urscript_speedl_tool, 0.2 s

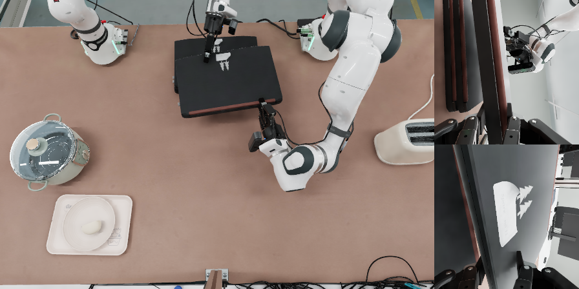R -61 893 693, -23 50 -84, 2 -86 -52, 42. L 154 891 491, -28 2 96, 8 -100 4, 30. Camera 1052, -2 94 34, 100 2 0

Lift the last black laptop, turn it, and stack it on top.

speedl(in_tool([-0.032, -0.108, -0.090, 0.01, -0.15, 0.10]), a=5) # right
rq_move(237) # right
speedl(in_tool([0.012, -0.037, 0.110, 0.02, -0.15, 0.02]), a=5) # left
rq_move(255) # left
